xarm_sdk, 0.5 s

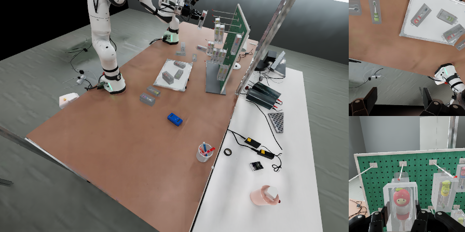R 462 100 482, 92 33 -21, 33 -94 -1, 46. L 298 257 510, -44 -43 -79, 50 -84 18, 76. Camera 851 -1152 876, -24 55 -80, 88 47 6
right.set_servo_cartesian([461.5, 100.4, 481.8, -177.6, -77.8, 17.0])
right.set_gripper_position(433)
left.set_servo_cartesian([297.9, 256.7, 509.6, 167.3, 36.0, 23.4])
left.set_gripper_position(722)

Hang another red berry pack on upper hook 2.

right.set_servo_cartesian([481.2, 118.7, 468.2, -176.6, -76.5, 16.2])
right.set_gripper_position(46)
left.set_servo_cartesian([297.8, 256.5, 509.6, 167.3, 36.0, 23.3])
left.set_gripper_position(726)
